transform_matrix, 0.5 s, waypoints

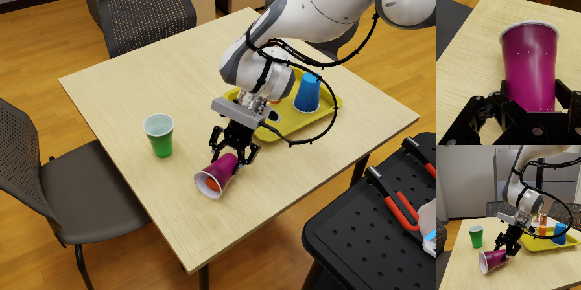R 480 290 44, -21 67 -71, 95 31 0, 67. Camera 2 669 836, 53 -40 -75, -61 -79 -1
matrix: -0.220 0.952 -0.212 0.480 0.676 0.305 0.670 0.290 0.703 0.004 -0.711 0.044; gripper: 0.067

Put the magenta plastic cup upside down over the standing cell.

matrix: -0.261 0.960 -0.103 0.473 0.896 0.281 0.343 0.313 0.358 -0.003 -0.934 0.082
